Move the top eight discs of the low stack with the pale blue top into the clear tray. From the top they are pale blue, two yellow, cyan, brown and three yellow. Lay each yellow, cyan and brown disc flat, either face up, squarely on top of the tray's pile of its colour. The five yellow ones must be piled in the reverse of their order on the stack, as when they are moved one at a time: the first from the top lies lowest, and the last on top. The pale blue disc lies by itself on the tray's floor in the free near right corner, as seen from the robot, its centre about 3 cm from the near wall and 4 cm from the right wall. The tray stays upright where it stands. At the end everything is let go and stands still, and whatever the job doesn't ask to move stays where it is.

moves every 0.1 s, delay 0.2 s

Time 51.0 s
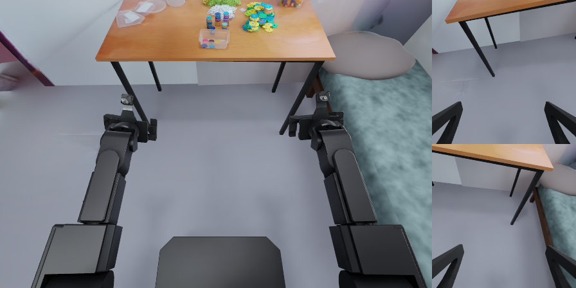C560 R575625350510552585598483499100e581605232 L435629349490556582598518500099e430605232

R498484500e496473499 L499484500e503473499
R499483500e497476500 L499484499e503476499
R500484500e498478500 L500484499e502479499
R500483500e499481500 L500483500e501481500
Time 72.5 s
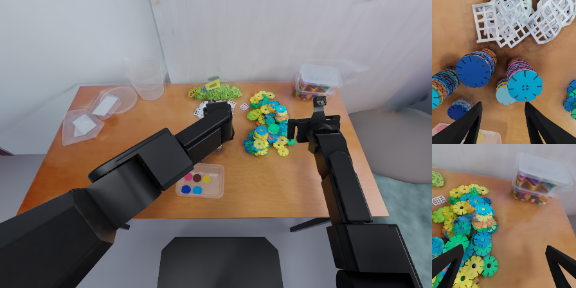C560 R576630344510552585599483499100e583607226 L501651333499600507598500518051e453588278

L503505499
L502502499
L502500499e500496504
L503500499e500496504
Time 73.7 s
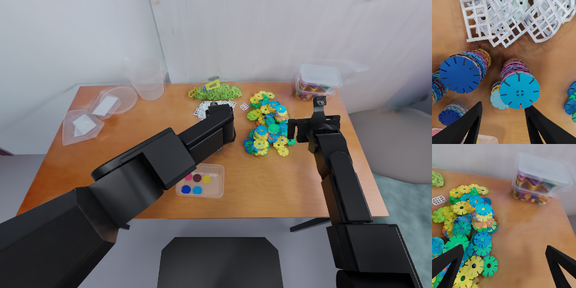C560 R576630344510552585599483499100e583607226 L503653333499600507599499517051e454587279

L499502500
L499504500
L499504500
L500504499
L501503499
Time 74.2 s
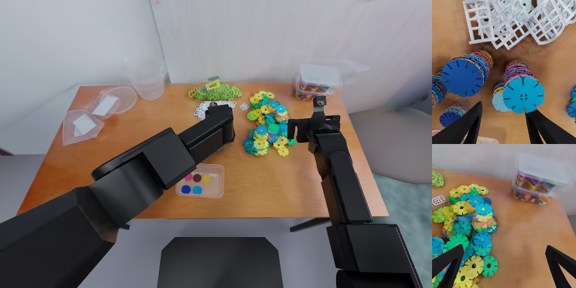C560 R576630344510552585599483499100e583607226 L502654333499600507598500517051e454587279

L502502498
L503501498
L503500498
L503500498
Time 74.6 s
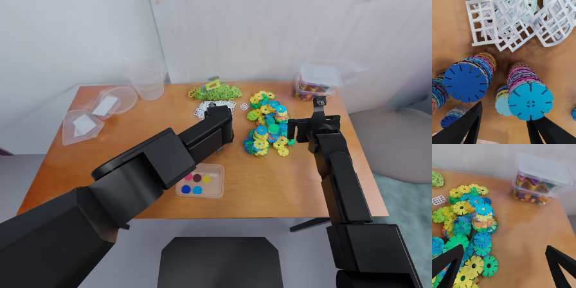C560 R576630344510552585599483499100e583607226 L502655333498600507599501517051e454587279

L503500498
L503500498
L502499499
hold
hold
hold
L501499500
L501500499
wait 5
L500501498
L500501498
L500501498
hold
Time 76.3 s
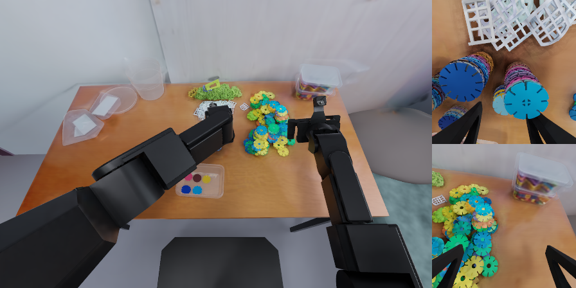C560 R576630344510552585599483499100e583607226 L502655333499600507598500517051e454587279

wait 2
L500495500
L500491500
L501491501
L501493503
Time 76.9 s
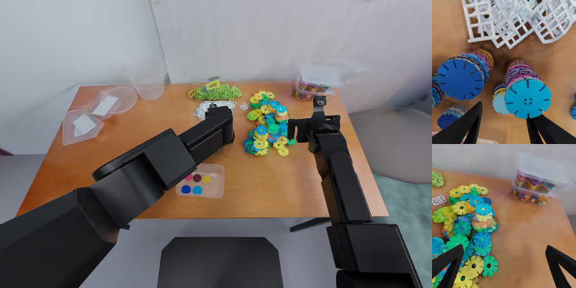C560 R576630344510552585599483499100e583607226 L503654332499600506598500518051e454587279

L499498503
L497501503
L496502503
L498502502
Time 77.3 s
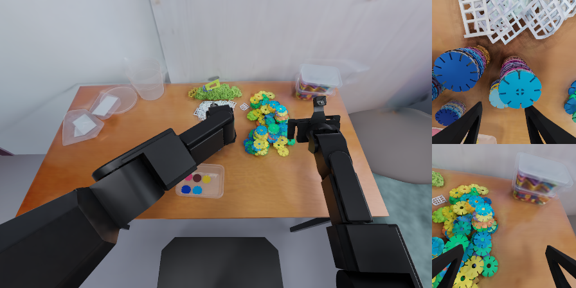C560 R576630344510552585599483499100e583607226 L504654332500600506598499518051e454587279

L497503501
L498502501
L498501501
hold
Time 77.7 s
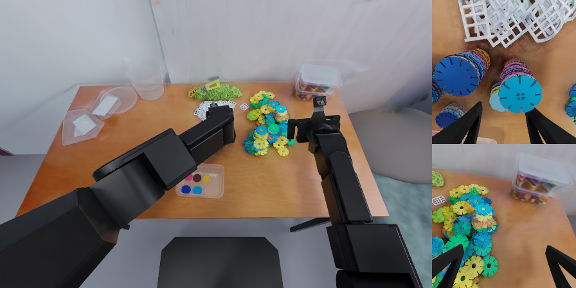C560 R576630344510552585599483499100e583607226 L503654333500600507598499517051e454587279

hold
hold
hold
hold
hold
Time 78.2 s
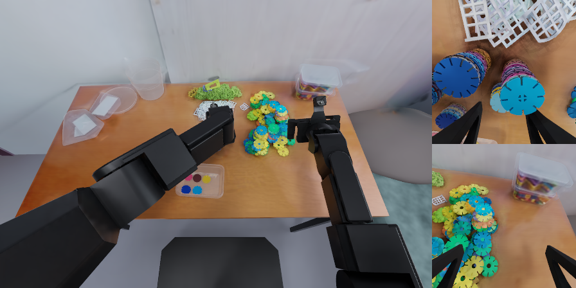C560 R576630344510552585599483499100e583607226 L503655333499600507598500517051e455587279

hold
L500500500
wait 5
L500500500500500500495
L500500500500500500495
L500500500500500500495
L500499500500500500495
L500499500500500500495
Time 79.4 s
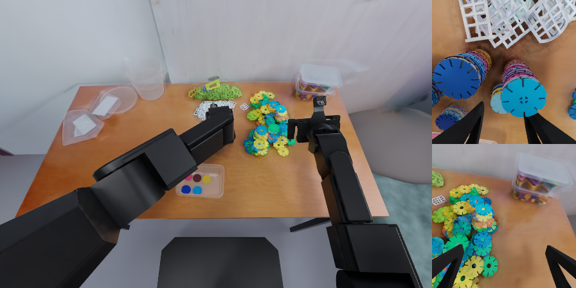C560 R576630344510552585599483499100e583607226 L503655333499600507598500517046e455587279

L500499500501500500495
L500500500500500500495
L501499500500500500495
L500499500500500500495
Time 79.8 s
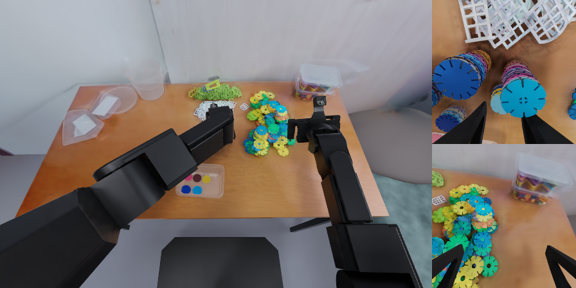C560 R576630344510552585599483499100e583607226 L503655333499600507598500517038e455587279

L501499499500500500495
L500499500500500500495
L500499500500500500495
L500499501501500500495
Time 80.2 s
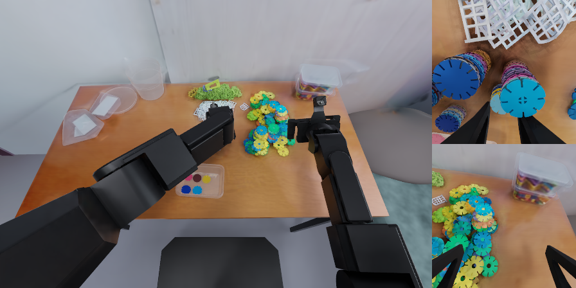C560 R576630344510552585599483499100e583607226 L503655333499600507598500517031e455587279

hold
hold
hold
L500495498
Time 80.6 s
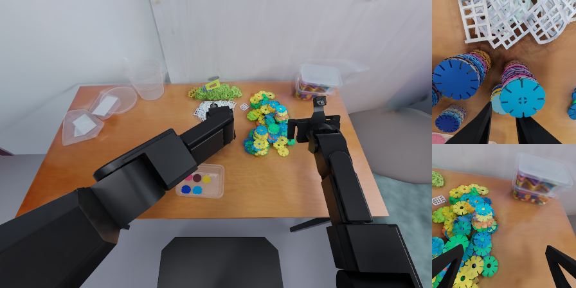C560 R576630344510552585599483499100e583607226 L503655333499600507598500517028e455587279

L500489496
L499478492500502500500
L497472487500504500500
L490476481501506501500
L488483473501507500500
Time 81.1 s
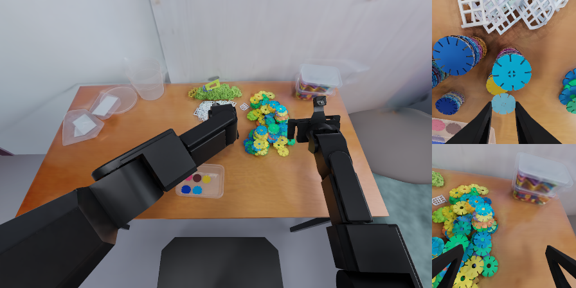C560 R576630344510552585599483499100e583607226 L505649328500600504599499517028e452587279

L490486469500508500500e469492502
L491494463499509500500e471492501
L490495465500511501500
L491493469500508499500
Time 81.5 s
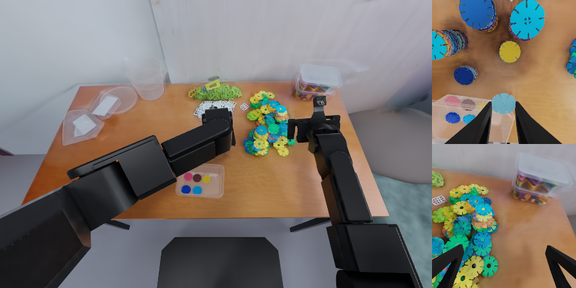C560 R576630344510552585599483499100e583607226 L501645315500600501600500508028e442586278

L491496465499507500500
L490501462499506500500e482495498
L492501466499506500500e484493501
L492497482500505501500
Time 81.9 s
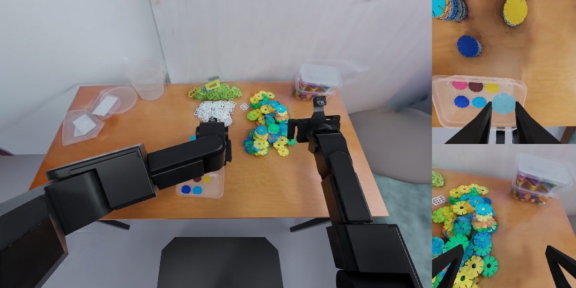C560 R576630344510552585599483499100e583607226 L499643303501600501600499500028e435585276

L495498491
L494501490
L492504488e493497499
L493506486e494498499
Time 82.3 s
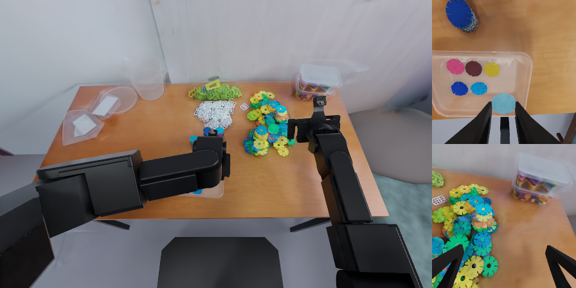C560 R576630344510552585599483499100e583607226 L498643297501600500600499496028e432585276

L493503489
L495503496
L494506498
L494509497
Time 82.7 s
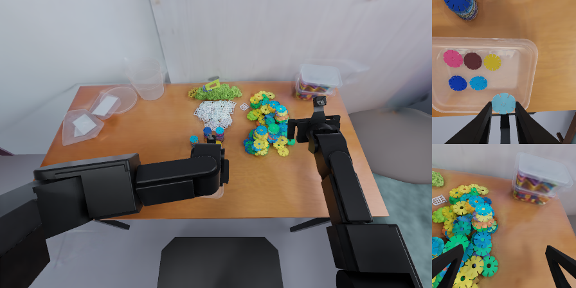C560 R576630344510552585599483499100e583607226 L497644293501600500600499496028e431585275

L494510498
L493508500
L493504501
L495501502
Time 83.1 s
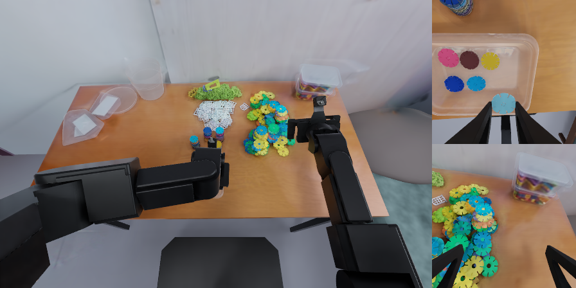C560 R576630344510552585599483499100e583607226 L497647291501600500600499494028e431586274

L495501502
L495501502
L495501502
L495501502
L496501501
L497501500
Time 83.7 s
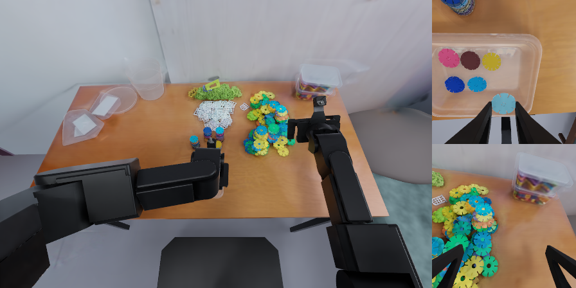C560 R576630344510552585599483499100e583607226 L497647292501600500600499495028e431587274

hold
hold
hold
hold
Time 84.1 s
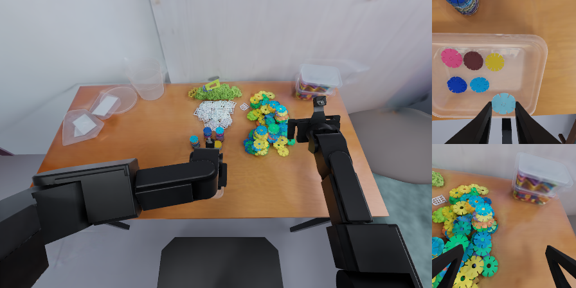C560 R576630344510552585599483499100e583607226 L496648292501600500600499496028e431587273

L500509500
L500516500
L499518496
L502514497
L503511499
L503509499
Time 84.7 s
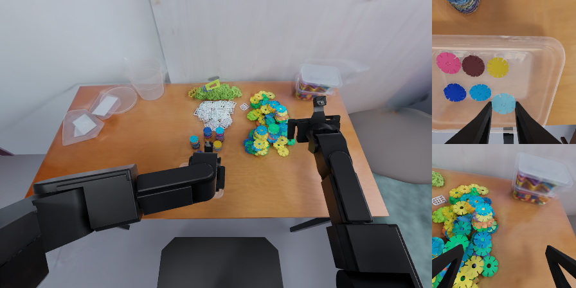C560 R576630344510552585599483499100e583607226 L494654292500600501600500495028e430589270

L505507497
L507506498
L508505498
L508505498
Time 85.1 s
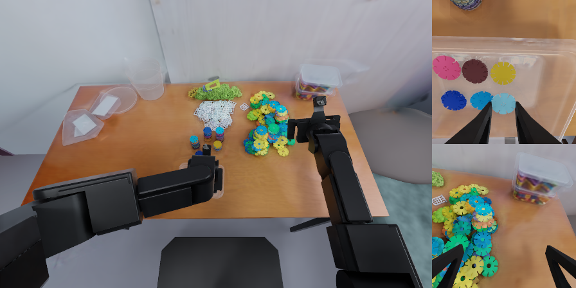C560 R576630344510552585599483499100e583607226 L493658293499600501600501496028e430591268

L508504498
L508501498
L508499498
L509498498
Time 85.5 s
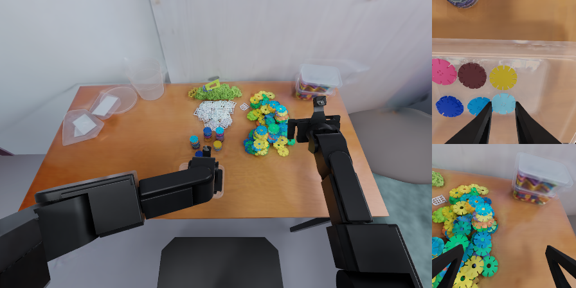C560 R576630344510552585599483499100e583607226 L493660293499600501600501496028e431591267

L509498498
L509498498
L506498499
L502499499
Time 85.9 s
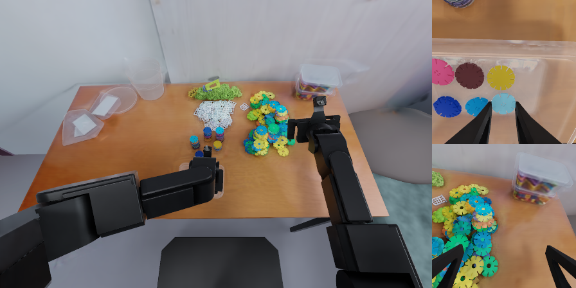C560 R576630344510552585599483499100e583607226 L495660292500600501600500496028e431592267

hold
hold
L501499500500501500511
L501499500500501500511
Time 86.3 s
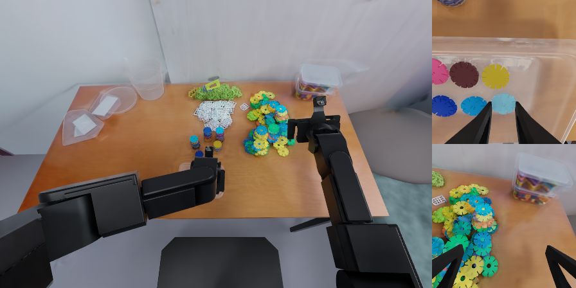C560 R576630344510552585599483499100e583607226 L495660292500600501600500496028e432592267

L500499500500500500507
hold
hold
hold
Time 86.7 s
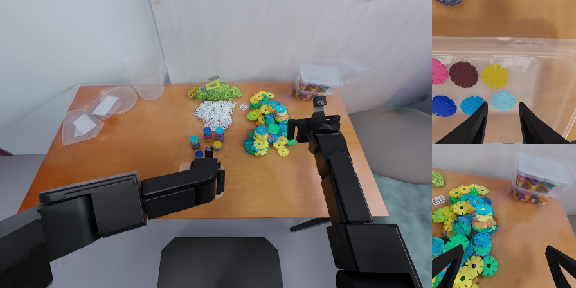C560 R576630344510552585599483499100e583607226 L495660292500600501600500496038e432591268

L500494501
L501488501
L500477504
L501466507
L504461522504501499500
L503462533504500500500
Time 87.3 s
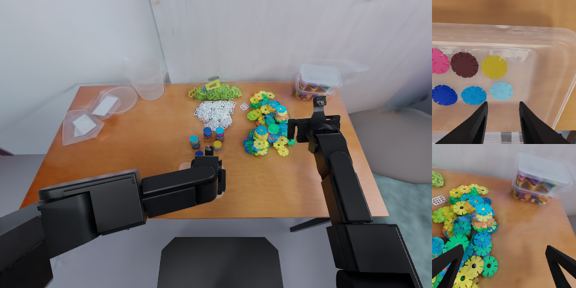C560 R576630344510552585599483499100e583607226 L497653291500600498600499497038e432589271

L502476540504496501514
L505489542506493501514
L506500535503492501508
L506501535503492500500
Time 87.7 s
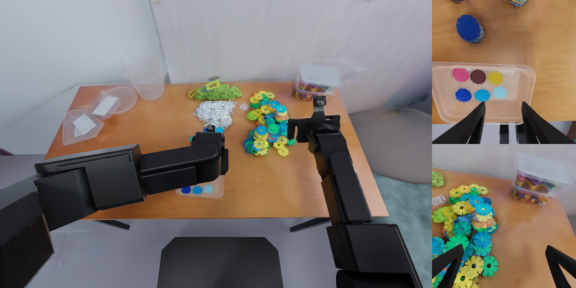C560 R576630344510552585599483499100e583607226 L498643305500600504600500501050e434583279

L503499541504490501500
L503497541504490501500
L505498542503493501500
L504501537502495501500
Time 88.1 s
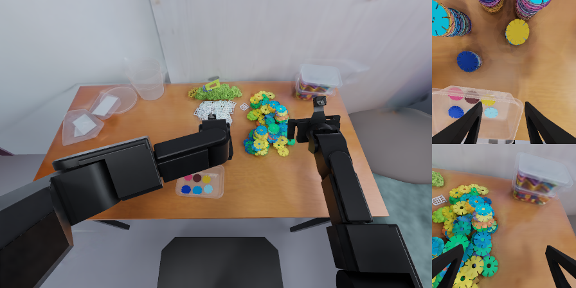C560 R576630344510552585599483499100e583607226 L501644317499600507599500512051e441583281

L501501535502495501500
L499506526501496501500
L498510519501497501500
L497511512
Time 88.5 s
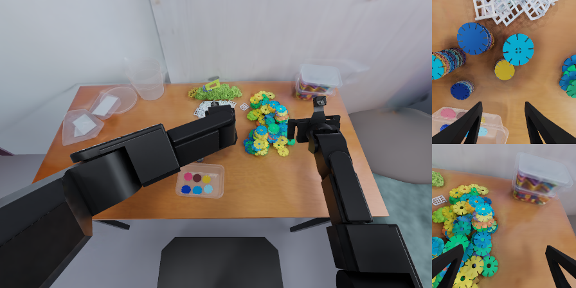C560 R576630344510552585599483499100e583607226 L503646328499600509599500515051e447581284

L497509509
L497505506
L498504503
L499505503
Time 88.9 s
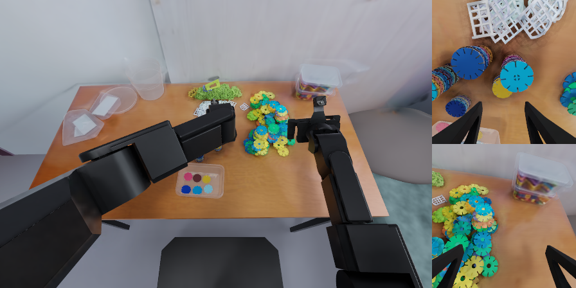C560 R576630344510552585599483499100e583607226 L503650332498600509599500517051e450581284

L499507502
L499508500
L498510498
L499508498
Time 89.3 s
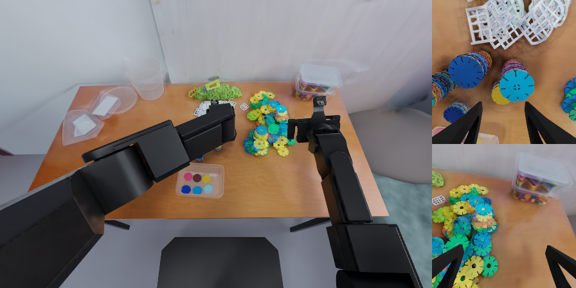C560 R576630344510552585599483499100e583607226 L503651333498599510599500516051e451582284

L499504498
hold
hold
hold
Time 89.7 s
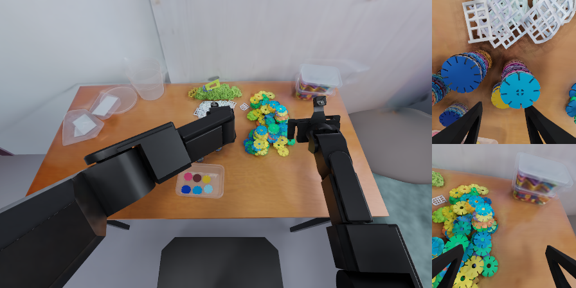C560 R576630344510552585599483499100e583607226 L503653333498599510599500517051e452583283

L499502499
L499505499
L499506499
L499505499
L500503499
L500502499
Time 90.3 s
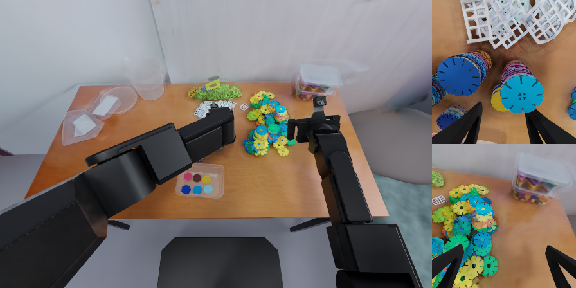C560 R576630344510552585599483499100e583607226 L503655333498599510599500517051e452583283

L500502499
hold
hold
hold
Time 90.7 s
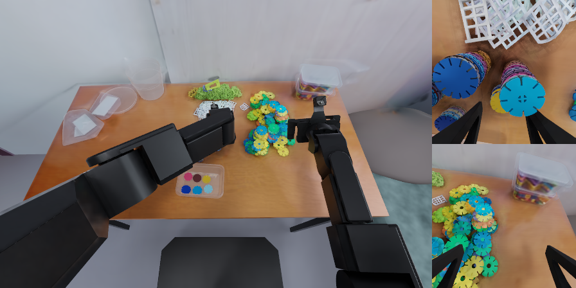C560 R576630344510552585599483499100e583607226 L503655333498599510599500517051e453583283

hold
L500500499499500500495
L500500500499500500495
L499499501500500500495
L499499501500500500495
L500498501500500500495
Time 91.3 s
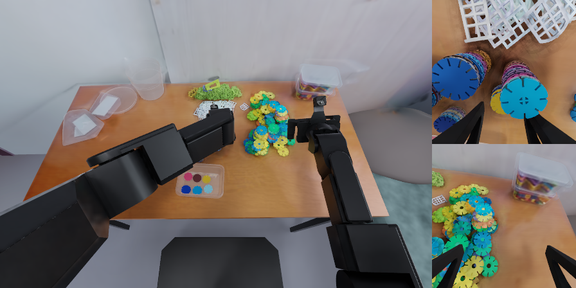C560 R576630344510552585599483499100e583607226 L503656333498600509599500517046e453583283

L500498501500500500495
L500498501500500500495
L500498501500500500495
L500498501501500500495
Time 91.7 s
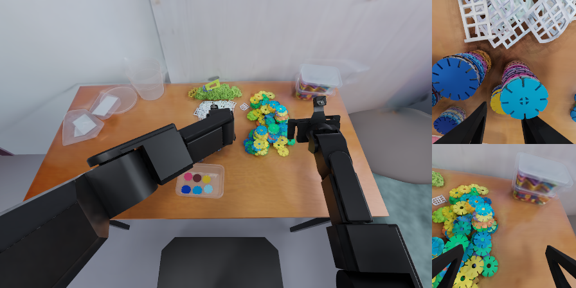C560 R576630344510552585599483499100e583607226 L503656333498600509599500517037e453583283

L500499500501500500495
L500499500500500500495
L499499501500500500495
L499499501500500500495
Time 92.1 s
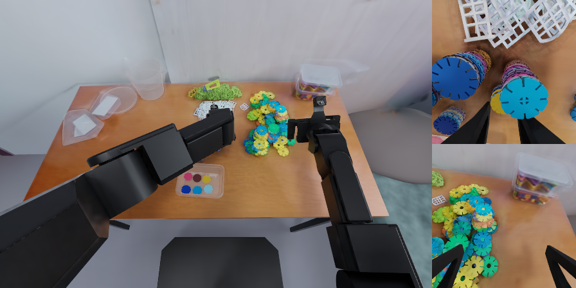C560 R576630344510552585599483499100e583607226 L503656333498600509599500517030e453583283

hold
hold
hold
hold
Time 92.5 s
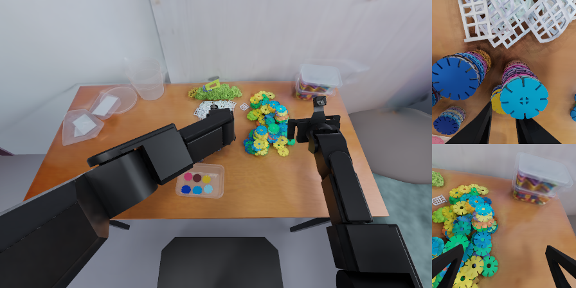C560 R576630344510552585599483499100e583607226 L503656333498600509599500517027e453583283

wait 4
L500500500500500500520
L500499500500500500520
L500499500500500500512
hold
hold
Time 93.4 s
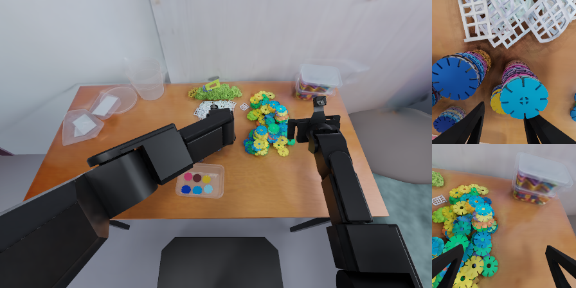C560 R576630344510552585599483499100e583607226 L503656333498600509599500517046e453583283

hold
L500496500
L500492500
L501492500
L501493502
L498498503
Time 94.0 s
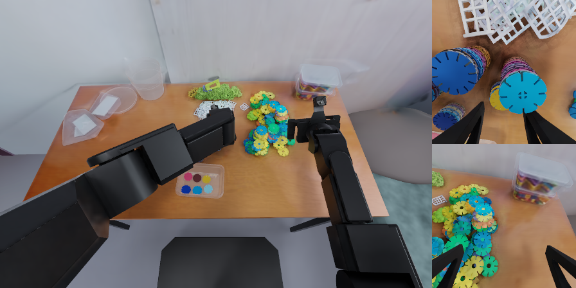C560 R576630344510552585599483499100e583607226 L504655331499600508598499517046e453583283

L496501504
L496502503
L497503502
L497503501
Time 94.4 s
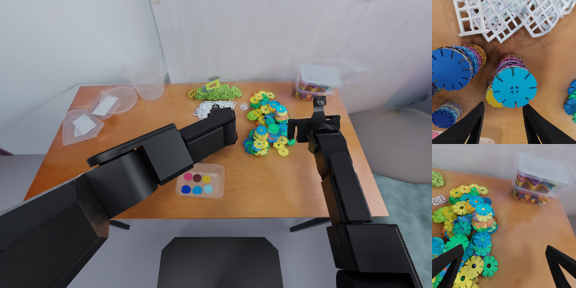C560 R576630344510552585599483499100e583607226 L505654332500600508599499517046e453583283

L497503500
L498502500
L498502500
L498501500
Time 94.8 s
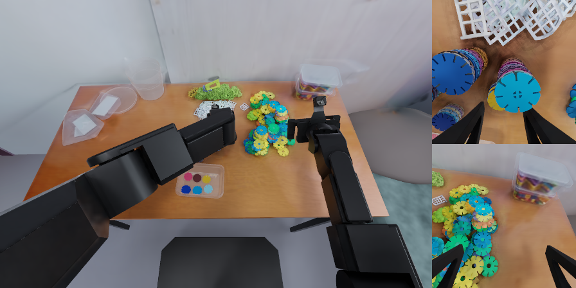C560 R576630344510552585599483499100e583607226 L504655332499600509599500517046e453583283

L498501500
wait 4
L500499500500500500495
L500499500500500500495
L500499500500500500495
L500499500500500500495
L500499500500500500495
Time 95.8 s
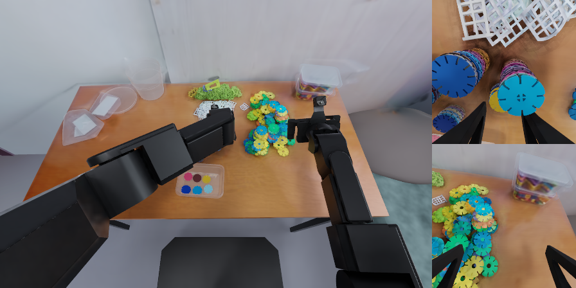C560 R576630344510552585599483499100e583607226 L503655332498600509599500517041e453583283

L500499500500500500495
L500499500500500500495
L501499500500500500495
L501499500500500500495
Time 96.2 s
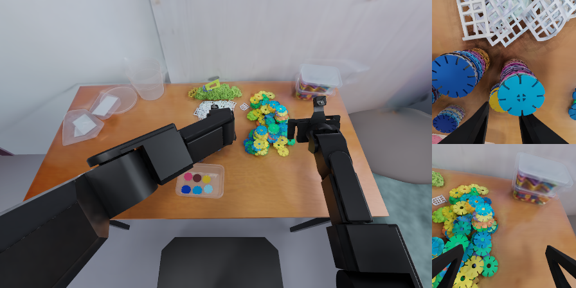C560 R576630344510552585599483499100e583607226 L503655332498600509599500517033e453583283

L500499500500500500495
L499499500500500500495
hold
hold
